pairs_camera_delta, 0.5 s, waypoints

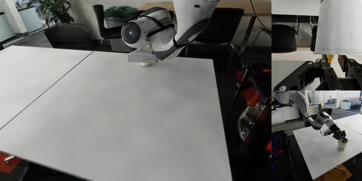R 64 -257 832, 24 -20 95, -97 -9 22, 27. Camera 427, -7 -79 -61

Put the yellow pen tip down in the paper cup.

position x=+1 y=+0 z=-3 rotation rx=-0.1 ry=+0.2 rz=-0.2
